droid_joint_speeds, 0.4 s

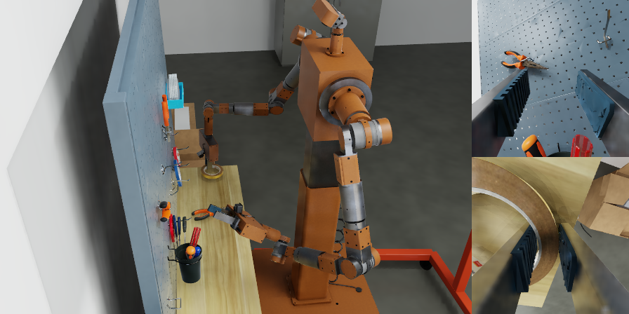R joints 114 -68 -93 -66 21 89 -21, 416 -456 29, 3 0 -100, 26 -97 1, 18. L joints -83 -67 144 -89 126 84 -109, 429 318 391, 81 11 58, 29 -92 -24, 42. Camera 491 1561 1452, -8 -82 -56, -99 10 0

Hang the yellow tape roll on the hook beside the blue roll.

[-0.45, -0.01, 0.13, -0.56, 0.09, -0.47, 0.13, 1.00, 0.00, 0.00, 0.00, 0.00, 0.00, 0.00, 0.00, 0.52]
